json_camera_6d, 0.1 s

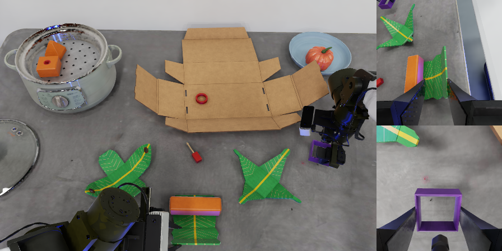R 332 65 747, -1 57 82, 34 -77 54, 53. L -24 204 560, 67 21 71, -3 96 -26, 25. Camera 689, 1 -57 -82
{"right": {"position": [0.332, 0.065, 0.747], "rotation": [-0.940, -0.283, 0.189, 0.340, -0.768, 0.543], "gripper": 0.053}, "left": {"position": [-0.024, 0.204, 0.560], "rotation": [0.741, -0.159, -0.652, -0.025, 0.964, -0.264], "gripper": 0.025}}

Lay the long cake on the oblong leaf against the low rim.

{"right": {"position": [0.321, 0.061, 0.732], "rotation": [-0.934, -0.344, 0.100, 0.341, -0.767, 0.543], "gripper": 0.012}, "left": {"position": [-0.024, 0.229, 0.552], "rotation": [0.746, -0.122, -0.655, -0.010, 0.981, -0.193], "gripper": 0.024}}
